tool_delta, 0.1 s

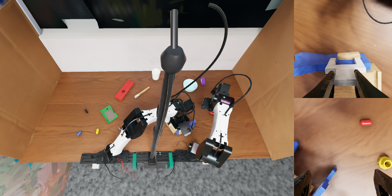R 395 775 437, 16 91 38, 92 1 -39, 66. L 231 881 343, 33 93 -19, -87 22 -44, 19. Camera 995, 1 84 55, 100 -1 0

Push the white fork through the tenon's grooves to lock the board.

R500500500500500500500 L499503505497500499486
